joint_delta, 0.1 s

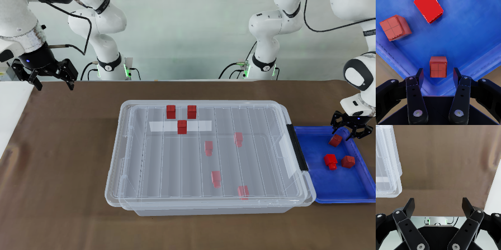R joints 4 -1 -4 -92 -1 87 1, 534 -402 354, -8 -1 -100, 2 -100 1, 88. L joints 5 8 13 -126 -4 134 62, 511 611 68, 0 1 -100, -63 -78 -1, 51. Camera 1062 -44 886, -59 4 -80, 2 100 3

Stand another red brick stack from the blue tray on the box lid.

L500526498493491530506499
